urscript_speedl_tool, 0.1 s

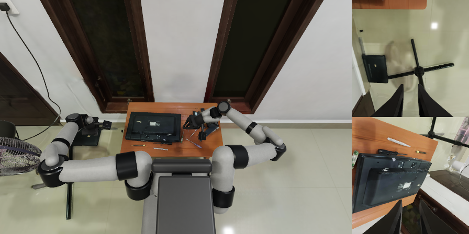R 60 954 548, -69 72 -3, -68 -67 -31, 21. L -443 967 517, -1 100 1, 0 1 -100, 17. Camera 1191, 0 84 54, 100 -1 0

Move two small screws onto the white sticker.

speedl(in_tool([0.000, 0.000, 0.000, 0.00, 0.00, 0.00]), a=5) # right
rq_move(194) # right
speedl(in_tool([-0.003, 0.004, 0.001, 0.00, 0.00, 0.00]), a=5) # left
rq_move(205) # left
